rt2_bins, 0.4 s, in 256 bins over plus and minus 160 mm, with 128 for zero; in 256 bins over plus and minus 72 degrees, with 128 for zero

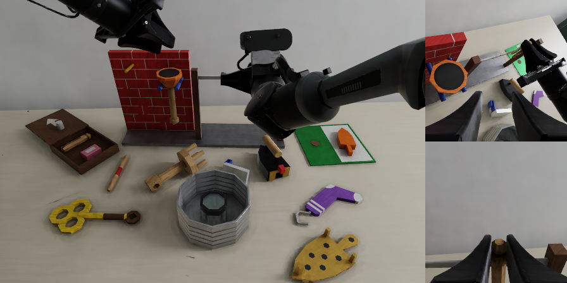R 564 -121 197, 98 -10 -16, -10 -100 0, 14. L 506 71 278, 38 -64 -66, -48 -75 45, 30. Camera 5 -20 452, 78 1 -62, 0 -100 -2

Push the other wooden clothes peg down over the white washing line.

0 126 128 128 128 128 128 188 130 136 124 131 127 128 162
